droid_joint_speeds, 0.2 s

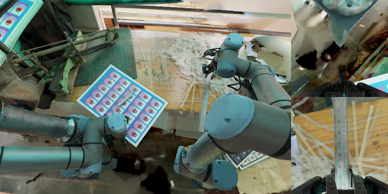R joints 74 -77 109 -122 -90 -3, 540 -345 104, -1 0 -100, 21 98 0, 31. L joints 9 -114 157 -128 -93 -33, 145 158 14, -7 8 -99, 74 68 0, 0. Camera 17 9 965, 38 2 -92, 8 -100 1

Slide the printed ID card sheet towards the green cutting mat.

[0.00, 0.00, 0.00, 0.00, 0.00, 0.00, 1.00, 0.20, 0.59, -0.28, -0.39, 0.02, 0.16, 1.00]
